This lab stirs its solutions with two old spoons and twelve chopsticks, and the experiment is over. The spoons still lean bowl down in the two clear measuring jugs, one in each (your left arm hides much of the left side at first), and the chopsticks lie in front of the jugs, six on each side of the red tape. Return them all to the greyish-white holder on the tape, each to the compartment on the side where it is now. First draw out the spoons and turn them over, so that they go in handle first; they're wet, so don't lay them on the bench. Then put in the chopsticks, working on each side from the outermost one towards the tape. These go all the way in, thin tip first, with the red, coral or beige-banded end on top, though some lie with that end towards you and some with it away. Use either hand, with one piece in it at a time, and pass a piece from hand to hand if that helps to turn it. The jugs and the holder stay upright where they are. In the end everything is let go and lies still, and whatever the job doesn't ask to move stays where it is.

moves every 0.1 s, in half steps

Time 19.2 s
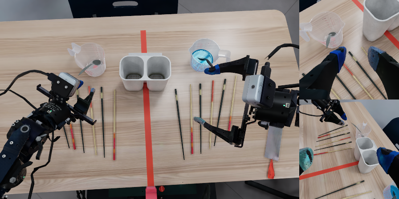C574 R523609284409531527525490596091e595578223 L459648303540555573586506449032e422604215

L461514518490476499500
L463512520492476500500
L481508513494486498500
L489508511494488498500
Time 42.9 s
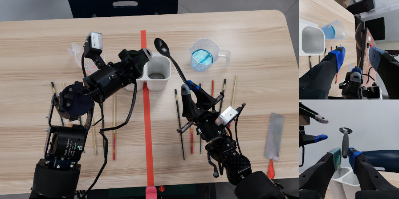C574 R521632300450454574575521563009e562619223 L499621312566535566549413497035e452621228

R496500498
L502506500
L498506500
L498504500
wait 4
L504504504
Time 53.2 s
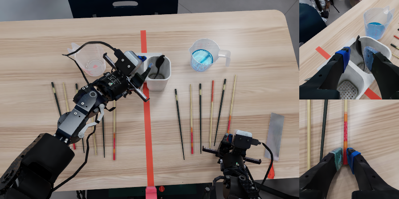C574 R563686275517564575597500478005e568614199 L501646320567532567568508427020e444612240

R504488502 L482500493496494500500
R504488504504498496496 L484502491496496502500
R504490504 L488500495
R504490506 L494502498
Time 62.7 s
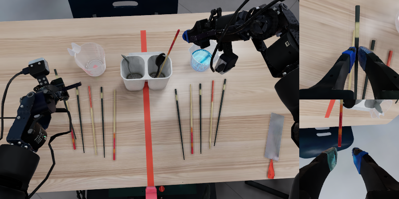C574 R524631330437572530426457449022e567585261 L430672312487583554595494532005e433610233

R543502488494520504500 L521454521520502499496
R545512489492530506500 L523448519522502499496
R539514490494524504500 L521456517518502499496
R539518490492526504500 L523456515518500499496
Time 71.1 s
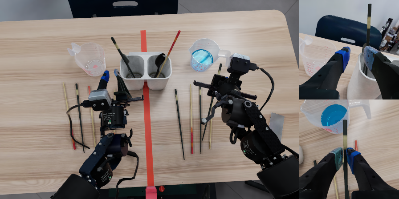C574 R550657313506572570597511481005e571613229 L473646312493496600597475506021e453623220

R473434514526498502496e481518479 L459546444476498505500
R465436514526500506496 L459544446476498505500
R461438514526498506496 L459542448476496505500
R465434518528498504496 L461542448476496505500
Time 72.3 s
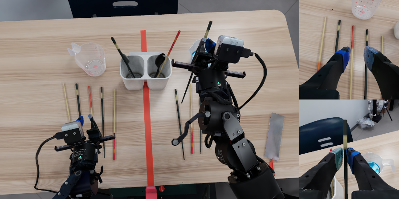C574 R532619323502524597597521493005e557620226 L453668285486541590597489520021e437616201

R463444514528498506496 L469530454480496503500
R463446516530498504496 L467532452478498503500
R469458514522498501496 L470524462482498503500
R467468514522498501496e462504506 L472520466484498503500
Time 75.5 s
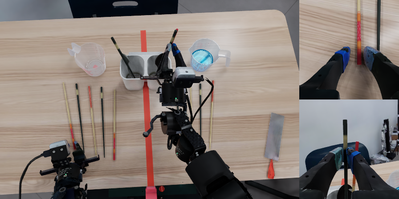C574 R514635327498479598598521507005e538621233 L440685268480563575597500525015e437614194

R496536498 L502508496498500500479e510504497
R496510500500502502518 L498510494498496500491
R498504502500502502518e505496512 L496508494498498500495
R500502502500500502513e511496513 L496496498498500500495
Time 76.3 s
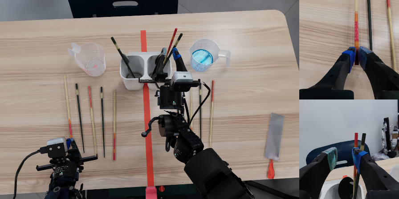C574 R513637325498478598597523507021e539621234 L440679271486559579598500518005e434611193

R506516470490500497500 L490448527518518507496
R510516463486500497500 L496438536522524505496
R508514464490500499500e536508472 L494440534520520505496
R516522473486500499500e537502480 L496440536520522507496
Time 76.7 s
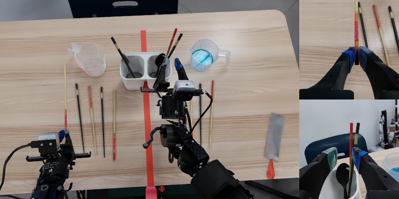C574 R515640320499486599597523504021e543622228 L439669277495550586600501505005e429608193

R519524479482498495500 L504434538520528507496
R519518485486500497500 L498444534518520507496
R523522487482500497500 L502442536520522507496
R527526490478500499500 L510438543520530507496
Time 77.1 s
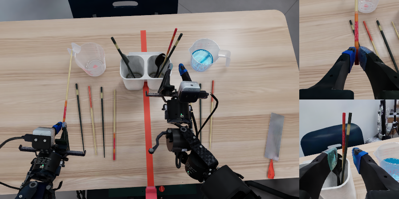C574 R518643318498498600598522502021e549622226 L440661281508543590599505489005e424604195

R523516491486500497500 L506446536518522507496
R524520493484500497500 L506444538518522507496
R528526494478500497500 L518438541520532505496
R536530494474500496500 L519428549523536509496
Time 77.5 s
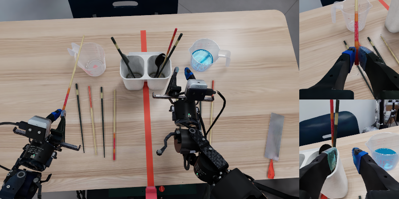C574 R523648316498511599598520500021e554622224 L442651288524534591595510471005e421601199

R536528496474500496500 L521428551523536511496
R536528498476502497500 L521434547521534511496
R536528500476502497500e514496493 L523438543521534513496
R534530500476500497500e512496495 L518452533521528519496
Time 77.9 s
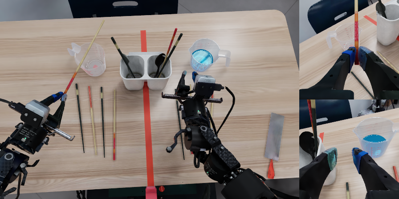C574 R529654316499529596598517496021e558620224 L446640296542527587585523452005e418599205

R532526500476502497500 L513464525523522523496
R528528498476500497500 L509480513533526552496
R528526500476500497500 L506490504545528579496
R530524502478500497500 L506492500551530589496
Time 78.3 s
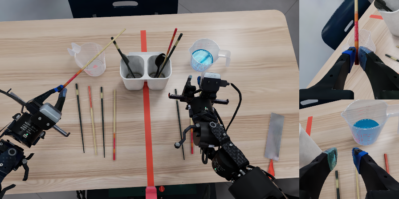C574 R534661315499546589599515494021e561619225 L447637299545524586557566451005e417597208

R528522502478502497500 L508494498549530589496
R526524500478502497500 L508494498549530589496
R526522502480500497500 L506496498549530591496
R524524499480500497500e502498508 L512490505534528566496
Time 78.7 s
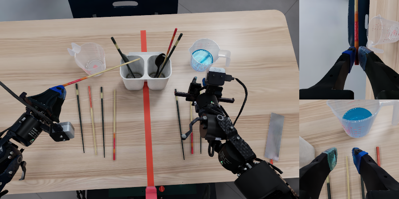C574 R539666315500559581599512491021e563618227 L447637298546525585497596473005e416595210

R524522497480500497500e498498508 L515484511520524539496
R522518499480502497500 L520468527514526529496
R518518499480500497500 L528462536508532527496
R520516499482500497500 L529450546508534527496
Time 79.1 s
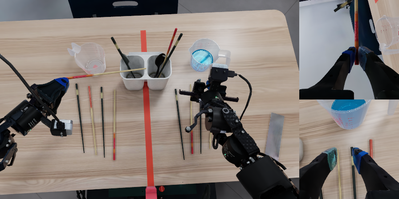C574 R542670314501570572599509490021e564617229 L451633303555530578472595484005e415594215

R522518497484500497500 L529444550508534527496
R520516497484500497500 L533442548509534525496
R518516497482500497500 L535440548509532525496
R516514497484500499500 L537442548508532527496
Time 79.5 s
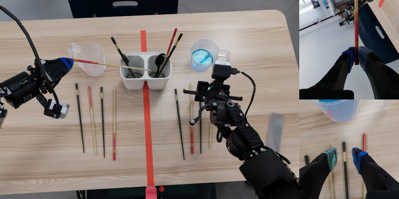C574 R546674313502577563599506489021e564616232 L456625311564539566452588494005e417594225

R516514497484500499500 L537440546508534529496
R516514495484500497500 L537440546506534528496
R516512497486500497500 L537440544506532528496
R516512497486500497500 L537444544506530528496
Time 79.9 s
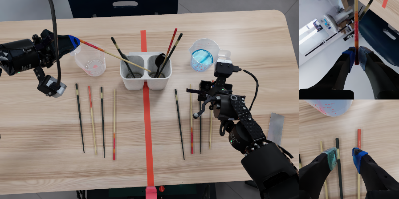C574 R548676312503584555599504488021e564615235 L462616319568551553436576508005e421591238

R516512495486500497500 L538448542506530528496
R514510495488500499500e494500508 L540454540506530530496
R512508495488500499500 L538458536506528530496
R508506496492502500500 L529470522505520520496
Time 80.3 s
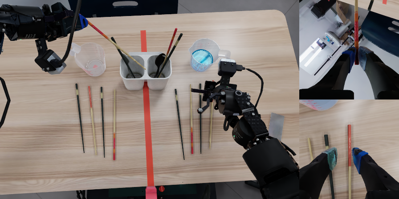C574 R552679311505588548599501488021e564614237 L467609326565563543425563522005e428584251

R500504498494500500500 L525476519505518518496
R502504498494500500500 L521486517503518520496e526454534
R502506498494500500500 L521490517501516520496e528452532
R500504498 L513484513503510514496
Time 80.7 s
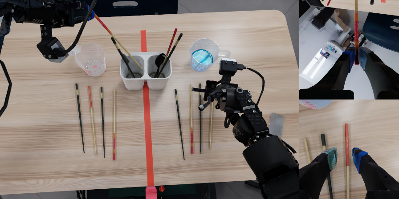C574 R553679311505589545599501487021e564613238 L470608329561569538421553530005e433577256

R498504498496498500500 L511486511503508514496
R498504496494498500500 L512494507501510514496
R500504496 L514498507501512516496
R498504498496500500500 L514494509501512514496
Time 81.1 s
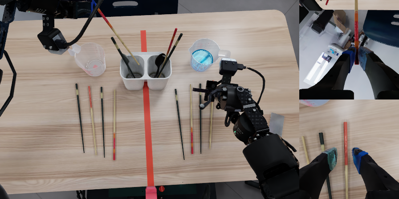C574 R554680310506591542599500487021e564613239 L472606332558573537419546536005e437574259

R500504498 L514496507499510514496
R498502498496500500500 L512496505499508512496
L508498500500506508496
L502500498498504506496
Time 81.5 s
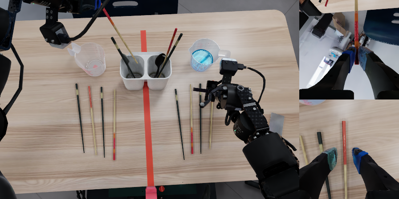C574 R554680310506591541599499487021e563613239 L474605333555575535418542539005e441572262

R496502500 L500502496
R496502500 L500502496
L502502496
L500504496
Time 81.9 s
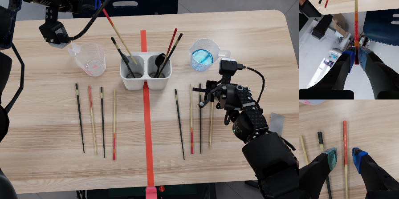C574 R554680310506591540599499487021e563613240 L474606333555576534418542539005e442572262

hold
hold
hold
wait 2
R500506500 L500514498
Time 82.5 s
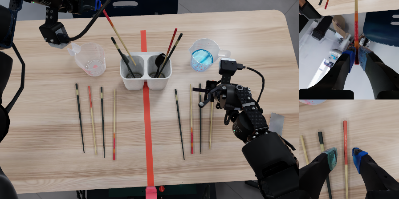C574 R554680310506591540599499487021e563613240 L474606333554577534418541539005e442572262

R500514500 L502526496
R500522500 L504552494
R498524502 L502574492
R498520500 L500568492496500502496
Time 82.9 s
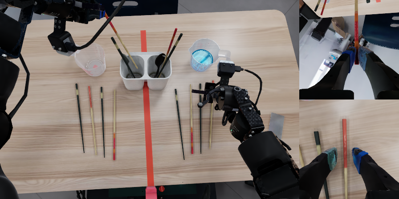C574 R554685310506592540599499487021e561613241 L475615332554577534418540540005e441576261

R498514502 L505568490
R500510502 L506572492498500502496
R500508502 L508564492
R500504502 L507560490
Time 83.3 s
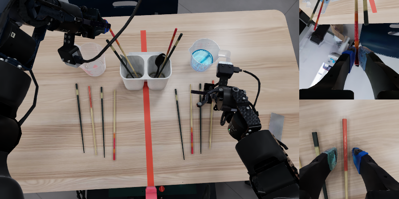C574 R554686310506592540599499487021e559614242 L475626331553578533417539540005e442581261

R500504500 L506556494
R500504498500498500479 L504540494
R500506496500498500479 L504526494
R502504496500500500490 L502510498500500500517
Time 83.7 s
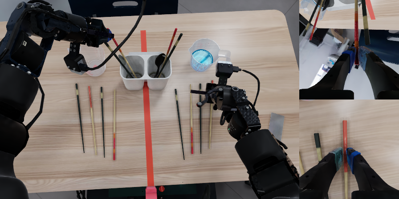C574 R553686310505591540599500488005e559614242 L476633330553578532417540540006e443584261

R504504498 L500504500500500500517
R502492498 L500502500500500500513
R504480496504502500500
R500452492514502503496 L494494496
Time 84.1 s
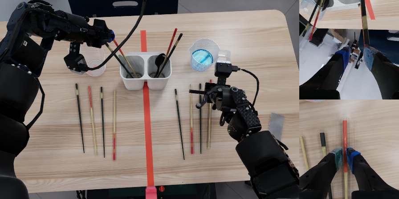C574 R552683311504590543599501489005e561614240 L476633330553578532417540540021e443584260

R507434486520504503496 L488484493
R509454488514502503496 L488486495
R502454492516500501496 L473484490498488496500
R496440494522502503496 L461478484496482494500
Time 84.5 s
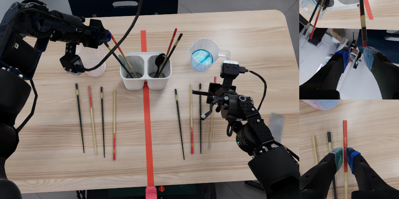C574 R551673309503585553599504488005e568614232 L473630329552578534416540537021e439583258

R496450498520502503496 L463484486498486496500
R496450502520502503496 L457502483496480494500
R488440503524502503496 L455510479495470490500
R488450505518500503496 L463512482494478494500
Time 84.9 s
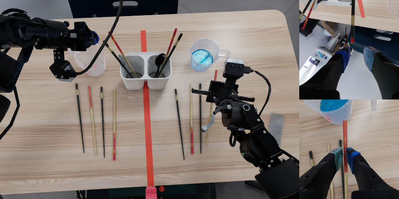C574 R548662310501576565599509489005e570614227 L465630326550577539413544523021e430584253

R488450507518500501496 L461518482494476494500
R485440513524502501496e489512479 L463522484494468492500
R485450511520500503496e485514481 L473520484496478494500
R479454511518502505496 L471526482496476494500
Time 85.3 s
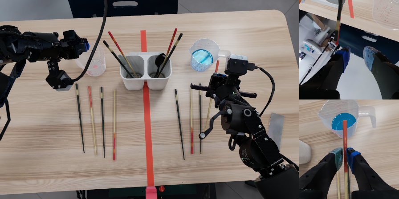C574 R547652312502566575599510489005e570615224 L460633323546576545413548507021e426586247

R473446512522502505496 L471530482496466492500
R479456511518500505496 L477528483494476494500
R481458511516500503496 L479530483494478494500
R479450515520502503496e471518490 L477532487494468492500
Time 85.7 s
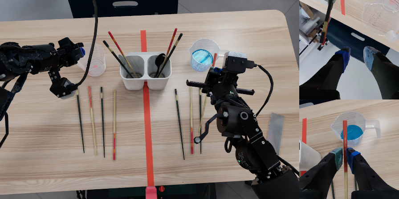C574 R543643315501556583599512490005e568616224 L455638321540576552416552489021e423589243

R471438518526500506496e463522490 L479530485491464487500
R469444514524500507496 L485526483487466483500
R473448512522500505496 L494510494476448465500
R475446515522500505496 L498504496467428448500
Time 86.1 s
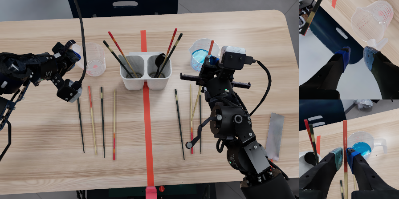C574 R537633318499543590598517493005e562619223 L452642319536576554436562455021e422592239

R475450513520500503496e464514498 L502500500463420442500
R477452513520500503496e458516498 L504504496461422442500
R477456511518500507496 L510502499463422440500e498496500
R481458511516502505496 L504504496463422442500
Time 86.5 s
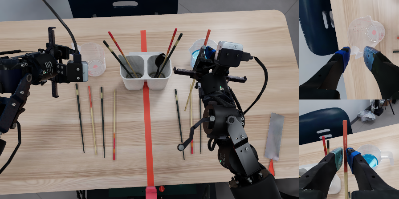C574 R533625320499532595598519495005e556621223 L454642319537575555498560420021e424596238

R481458511518502503496 L496504496457416441500
R479456513518500503496e466508502 L494498498456412437500
R481462511516500503496e462508500 L500506494469434452500
R485464509516500505496 L505522488480458471500e498502496
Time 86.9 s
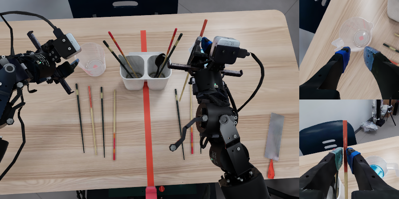C574 R529617322498521598598521497005e551622224 L452642320535575557557531424021e425598238

R485466509516500505496 L497538486485466485500e494496496
R487468509514500503496 L485546485484466493500
R485470509514500503496 L481548487486464493500
R483472509514500501496 L485552485486464491500
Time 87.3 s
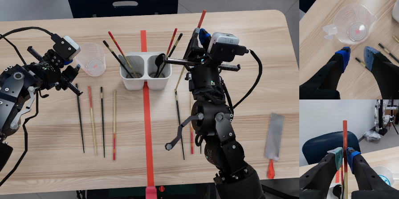C574 R527611324498511599597522499005e549623225 L449650319525578558576521439021e425599237

R481476509514500501496 L489558479484464491500
R483478509514500503496 L487554479486462493500
R483480511514500503496 L489552479486462493500
R483482511514500501496 L491554477484464491500
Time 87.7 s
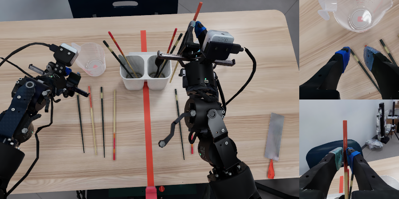C574 R524607326499501600597523501005e546623226 L445660316513582556591513460021e428603235

R481486511514500501496 L491554479486462491500
R481490509514500501496 L491552479486462491500
R481496509514500501496 L493550476486462491500
R483498509514500501496 L491548475486462491500
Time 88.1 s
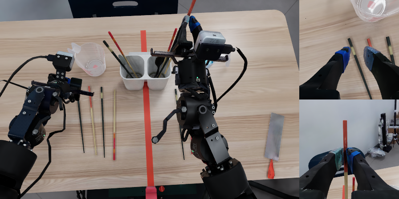C574 R520605328499490600597523503005e544623228 L442669312502585552599507486021e432607235

R490500507508500500496 L499532484490478493500
R490502505508500500496e505496510 L499528486492480496500
R490500505510500501496e507496512 L495526488492476496500
R492504506506500498496 L497528484492478494500
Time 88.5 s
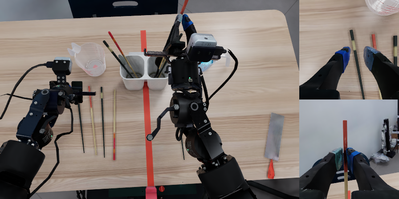C574 R517605329498484599597523506005e543622229 L441675310496588547600504501021e435610235

R500504504 L501518490494486496500
R500502504504500498496 L499516490496488498500
R498500504 L498514492496488496500
R498502504504502500496 L499516490494486496500
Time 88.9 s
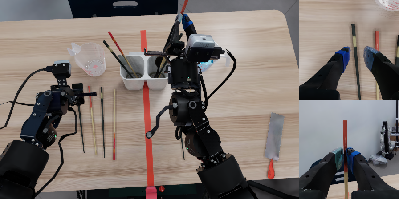C574 R517606329499482598597522505005e543622230 L440678308494590544600502509021e436611235

L496516492496486498500
R496502502504500500496e510496509 L498514494496486496500
R496500502e511496511 L498514492496486496500
L498508494498492498500
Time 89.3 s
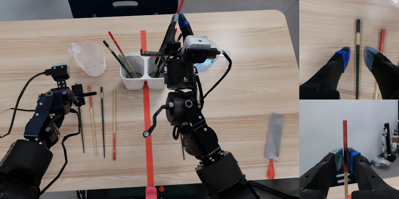C574 R515606330498480598597522507005e543622231 L439680307491591541598501518021e438611236

R504500502 L502504498
R504500500
R504500500
hold
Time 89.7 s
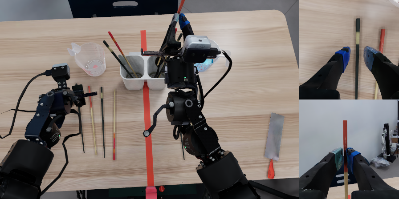C574 R516606330498480598597522507005e543622231 L440681306491591541598501518021e438612236

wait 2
R500514500 L500506500
R498526498 L500512500
R496554496 L502520502
R492570494 L504522502
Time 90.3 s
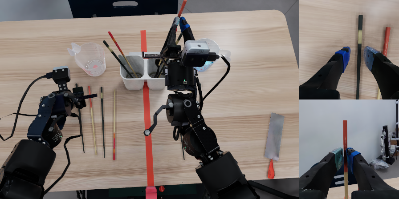C574 R516611330499477597598521506005e543622231 L439684305491591540598501519021e440612237

R492570494 L506518502
R492568494e496498506 L506510506
R494570494e495496512 L504508504
R488570495 L502508502
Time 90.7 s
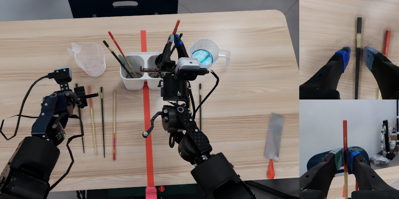C574 R515625328499479598598521506005e541622231 L440686307492591542598500520021e442612238

R492566496 L502506500
R488564495 L502506498
R490554495 L502506496498500500479
R494534500 L500506494496500500479
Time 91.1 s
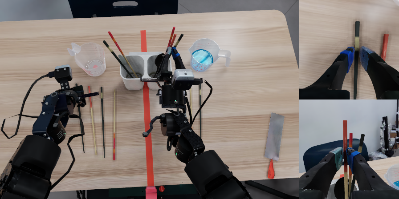C574 R514637327498480598598520506005e538621233 L440686308492590543598499520007e443612239

R496510502502500502518e499494518 L500506492496500500491
R496500502502500502518e505494514 L496508492
R492500500502498498514 L496494492500500502500
L496480494502500500500
